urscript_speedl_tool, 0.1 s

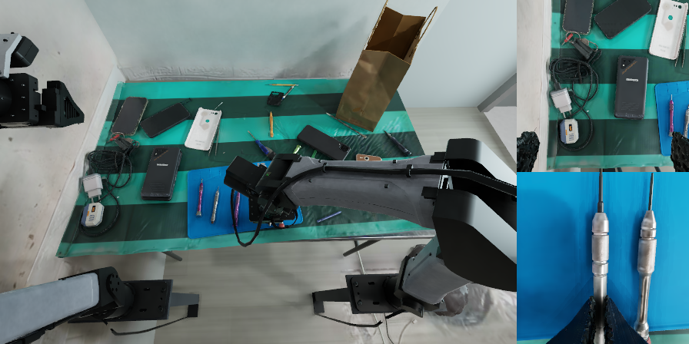R 37 589 195, 0 99 12, 100 0 4, 8. L -346 309 269, 1 90 45, 100 -3 4, 93. Camera 609, 1 88 48, 100 -1 0

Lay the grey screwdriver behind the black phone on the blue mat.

speedl(in_tool([0.007, 0.005, 0.015, -0.02, 0.05, 0.02]), a=5) # right
rq_move(194) # right
speedl(in_tool([0.000, 0.000, 0.000, 0.00, 0.00, 0.00]), a=5) # left
rq_move(1) # left
